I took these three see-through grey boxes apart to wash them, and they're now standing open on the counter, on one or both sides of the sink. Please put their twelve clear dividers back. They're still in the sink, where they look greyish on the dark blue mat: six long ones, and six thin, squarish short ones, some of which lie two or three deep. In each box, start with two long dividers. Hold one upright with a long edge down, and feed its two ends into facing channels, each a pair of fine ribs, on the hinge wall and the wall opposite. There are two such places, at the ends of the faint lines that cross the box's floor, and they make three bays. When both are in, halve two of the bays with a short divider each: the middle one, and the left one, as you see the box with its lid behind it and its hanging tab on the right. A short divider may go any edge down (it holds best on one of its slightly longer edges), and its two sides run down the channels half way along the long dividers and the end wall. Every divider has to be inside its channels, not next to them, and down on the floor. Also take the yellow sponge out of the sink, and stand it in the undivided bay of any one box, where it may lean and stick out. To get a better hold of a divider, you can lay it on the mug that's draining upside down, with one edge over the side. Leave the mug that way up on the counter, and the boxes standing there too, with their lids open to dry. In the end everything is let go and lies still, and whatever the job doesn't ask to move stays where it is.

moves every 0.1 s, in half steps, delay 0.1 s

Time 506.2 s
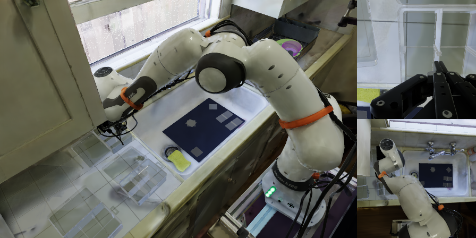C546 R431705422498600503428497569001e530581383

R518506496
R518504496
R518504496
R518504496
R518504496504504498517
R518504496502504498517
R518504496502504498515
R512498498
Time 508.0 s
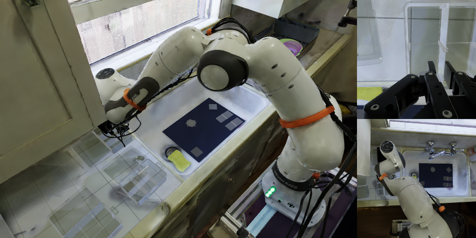C546 R433704422498600505429495570018e531578382

R510424502498496498500
R538442507498482498540
R564464513496468496540
R588488522496454496539
R599502526496446498529
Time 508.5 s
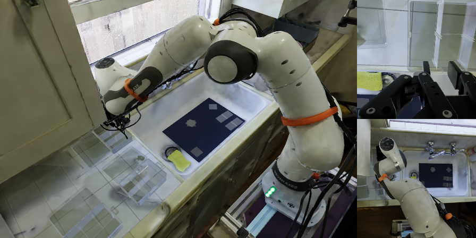C546 R438695424499600505423496563041e536572382

R576504520496456500520
R574504516496456502510
R574502514496452502500
R556498509498460504500
R564498515498456504500
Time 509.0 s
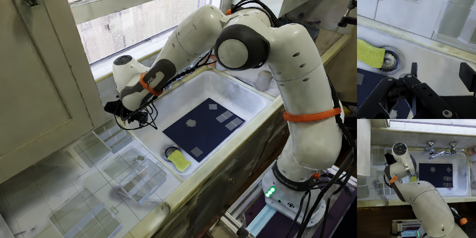C546 R454697429500600503409499542061e543565386

R570498520498452504500
R556498515498458504500
R564498519498456504500
R570500522498452504500
R554498515498460504500
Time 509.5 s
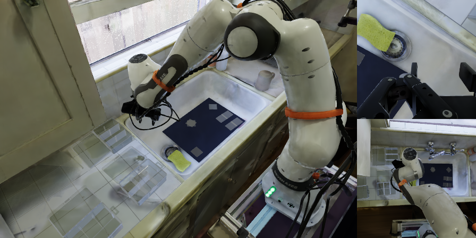C546 R466698433500600501402500519061e549561388

R562498519498456502500
R565498523500452502500
R550496519500460504500
R558498521500458504500
R565498525500452504500
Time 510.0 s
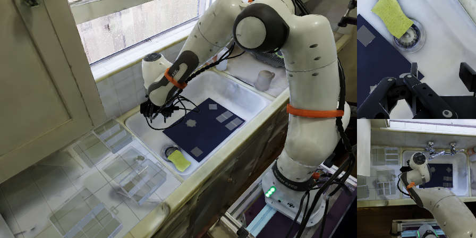C546 R479700437501600500400501496061e555558390

R552496519500460504500
R559496525500456504500
R563496527500452504500
R547496523500460504500
R555498527500456504500
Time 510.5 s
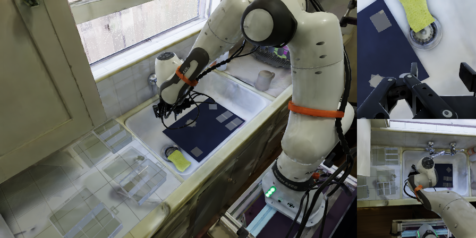C546 R492701440501600499404501472061e560556392

R561500531500452504500
R545500525500460504500
R551504531502456504500
R553508537502452504500
R559516543502444504500
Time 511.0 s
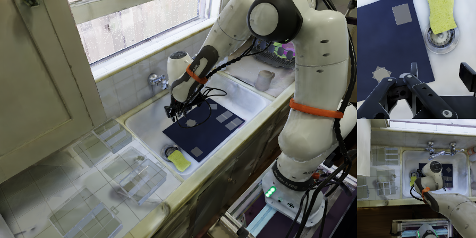C546 R504703444502600499414501449061e566554395

R563524549502440504500
R559532555502440504500
R553542559502438504500
R543554563500438504500
R537562565500438504500
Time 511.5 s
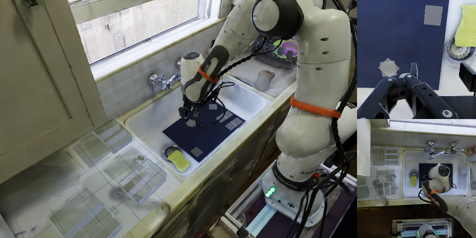C546 R518709452504600500436503423061e570556400

R528570571500440504500
R522576579500440506500
R506560570502456506500
R504564574502456506500
R506568576502452504500
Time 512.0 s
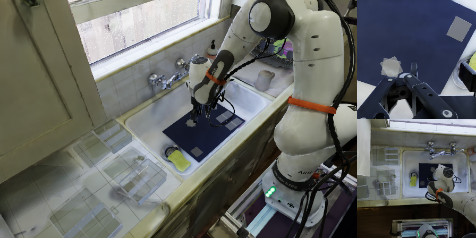C546 R526718458504600500461502408061e573562408

R500556568502460504500
R502566574502460506500
R504572578504456506500
R500562570504464506500
R494570570504468506500
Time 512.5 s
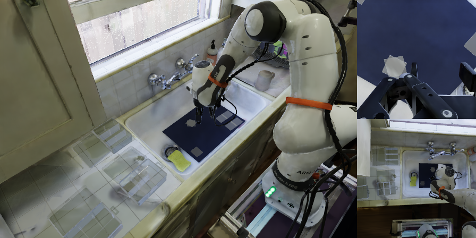C546 R530727466504600501484501401061e574570415

R488574568502472506500
R483570566504474504500
R479568564504480504500
R477562557504486504500
R475554551504490504500
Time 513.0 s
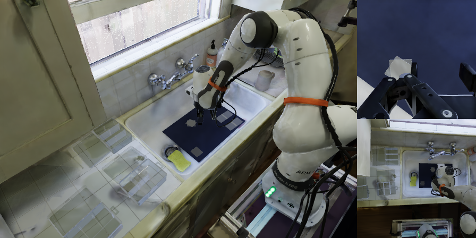C546 R531737472503600501497501400061e574579422

R477548547504490504500
R477540543504492504500
R479536542504492504500
R481534540504492504500
R481532538504492504500
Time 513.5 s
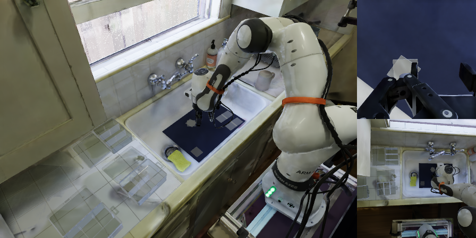C546 R529743475502600501499501400061e573585425

R481534536504492502500
R483528534504494502500
R485524532504494502500
R487518530504494502500
R489514528504494502500
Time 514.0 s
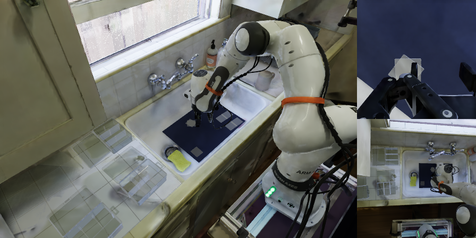C546 R528745476502600501500501400061e573588426

R489514528504494502500
R489512526504494502500
R490512522
R492512516
R494508508
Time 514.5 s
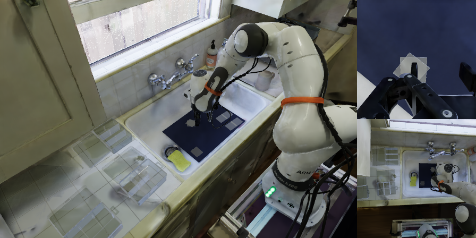C546 R527746480502600503502503400061e572590426

R498504502
hold
R502496498
R502494498
R502494498
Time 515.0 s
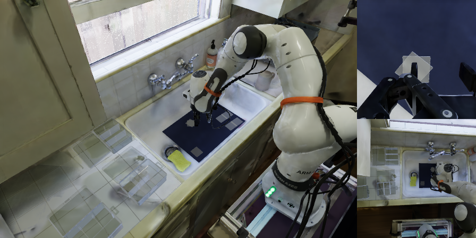C546 R526747480501600503503503400061e572591427

R502494498
R502494498
R502494498
R502494498
R502494498
R502494498
R502496496
R502498496
R502498494
R502498494
R502498494
R502498496
hold
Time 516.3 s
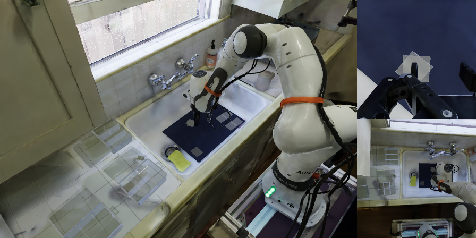C546 R526747480501600503503503400061e572591426

hold
hold
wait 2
R492514512498502500495
R483526526498504500495
R475538535
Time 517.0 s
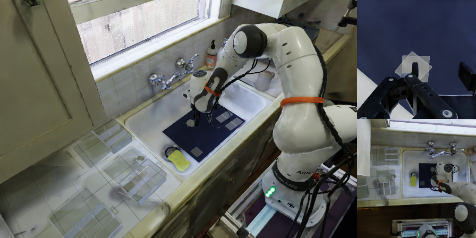C546 R527747480501600503502503400056e572592427

R469546541
R467550537498502502500
R467552529
R471550525
R476546521
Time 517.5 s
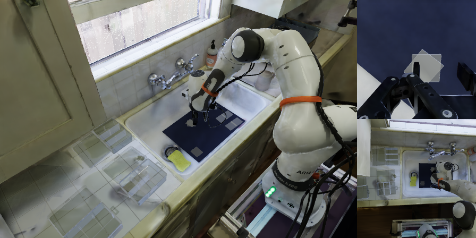C546 R524751485501600503500503400056e571596428

R478538519
R480536516
R480536516
R482534512
R484536510
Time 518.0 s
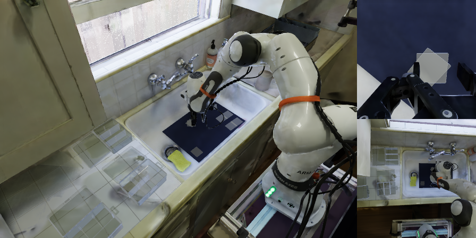C546 R523754486501600503500503400056e570601429

R486536510
R488532508
R488526508
R488522508
R488520508
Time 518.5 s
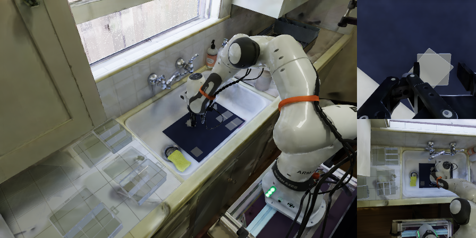C546 R522756487501600503500503400056e570603429

R488520508
R490518506
R492514506
R496508504
R498502504
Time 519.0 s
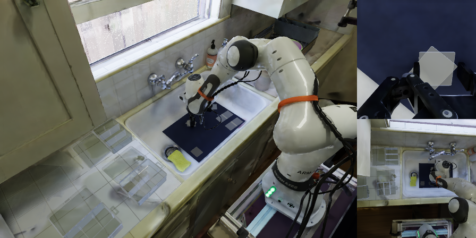C546 R521758487501600502501502400056e569605429

hold
R502496500
R502496498
R502498496
R502498496
R502498496
R502498496
R502498496
R502498496
R502498496
R502498496
R502498496
R502496498
R502496498
R502496498
R502496498
R502500498
R502506500
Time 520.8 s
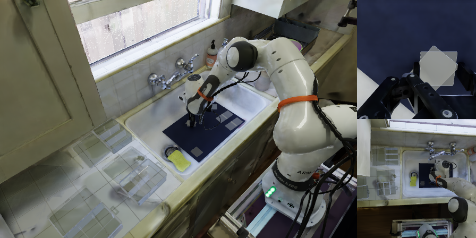C546 R521759487501600502501502400056e569606429

R500506500
R500504502
R500504502502502500460
R500504502502502500460
R500506500502502500460
R502508498500502500460
R502508498500502500460
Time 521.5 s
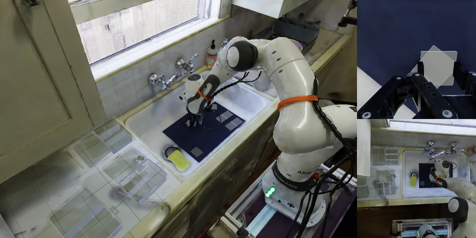C546 R521759488501600502501502400045e569606429

R502508498500502500460
R500508498
R500508498
R502508500
R500508500
R500508500
R500508500
R500508500
R500508500
R500508500
R500508500
R500508500
R500508500
R506488494
R512470488
R533444467
R551420449
R561386441
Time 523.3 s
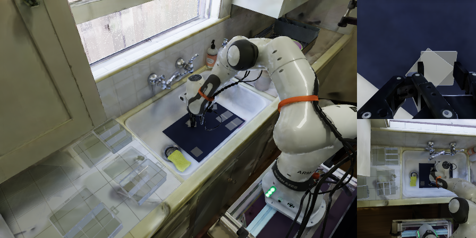C546 R523758485501600502500502400045e570603429

R565358439
R549376455
R555368467504502498490
R561366477504506498490
R582370502502518500490
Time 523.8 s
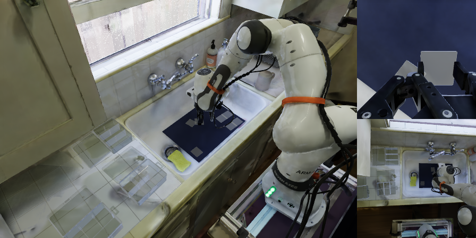C546 R532742477501600501498501400045e575585425

R600372522502528500490
R615376541500536500490
R621382549500540500490
R619386553498540500490
R615390553498540500490
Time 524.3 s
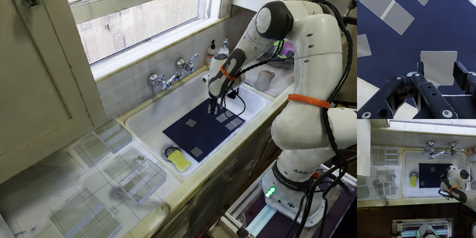C546 R554723485501600502473503404045e587569418

R611392553498538500490
R609392552498536500490
R609392554498536500490
R609392558498536500490
R609392564498536502490
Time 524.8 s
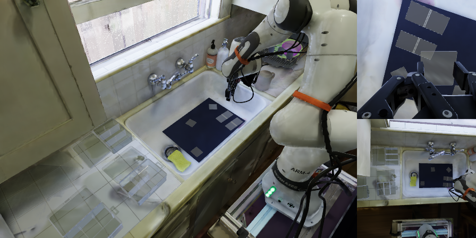C546 R575709493501600501449502414045e596562413

R610392569498538502490
R601404564498534500490
R589414558498528500490
R577426554498526500490
R549442539498518500490
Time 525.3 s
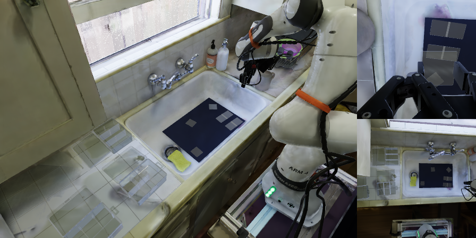C546 R597694504501600501428501430045e602558409

R551446539498520500490
R555444541498522500490
R567440548498524500490
R555448543498518500490
R555454543500518502490
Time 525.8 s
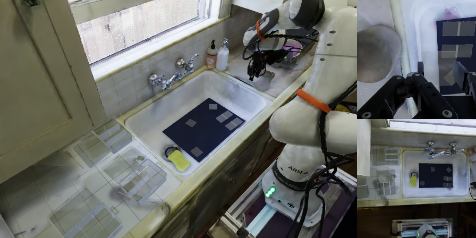C546 R608687510501600500419501441045e604558409

R549464543498516502490
R545470541498516502490
R541474541498514502490
R533476537498512502490
R525486533498508500490
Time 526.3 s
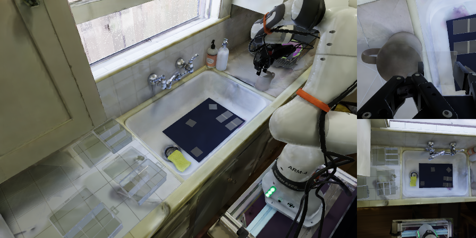C546 R617684514501600500414501450045e606560410

R517494528
R513500526
R511502524
R513500524
R513500524
